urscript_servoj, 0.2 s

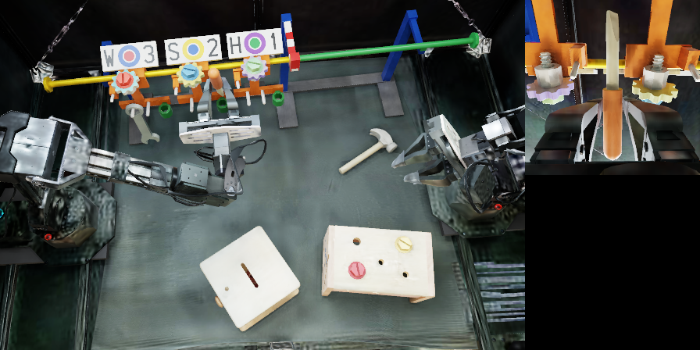R joints 4 -62 52 2 48 -62, -20 -241 260, -8 77 -63, -43 -59 -68, 37. L joints -7 15 17 87 99 58, 174 93 288, 100 4 5, -4 100 -2, 20. Camera -309 23 1003, 37 -1 -93, -6 -100 -2
servoj([0.0710, -1.0873, 0.9004, 0.0330, 0.8442, -1.0810]) # right
rq_move(106) # right
servoj([-0.1175, 0.2543, 0.3005, 1.5234, 1.7275, 1.0048]) # left
rq_move(176) # left

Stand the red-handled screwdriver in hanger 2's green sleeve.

rq_move(105) # right
servoj([-0.1108, 0.2804, 0.2974, 1.5107, 1.7302, 1.0058]) # left
rq_move(255) # left
